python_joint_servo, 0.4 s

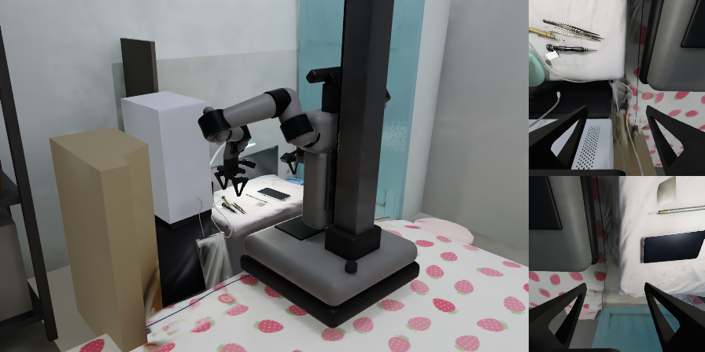R joints -54 73 -76 -142 -6 57 -58, 292 -172 207, -4 2 -100, 100 2 -4, 89. L joints -55 74 -74 -141 -6 58 -58, 305 192 221, 0 1 -100, -100 -3 0, 89. Camera -1073 1162 894, 72 -60 -34, -64 -77 0
right.servo_j([-0.940, 1.278, -1.318, -2.473, -0.097, 0.998, -1.011])
right.gripper.move(0.089)
left.servo_j([-0.957, 1.293, -1.285, -2.470, -0.096, 1.017, -1.016])
left.gripper.move(0.089)

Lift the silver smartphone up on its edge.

right.servo_j([-0.959, 1.260, -1.340, -2.407, -0.203, 0.830, -1.086])
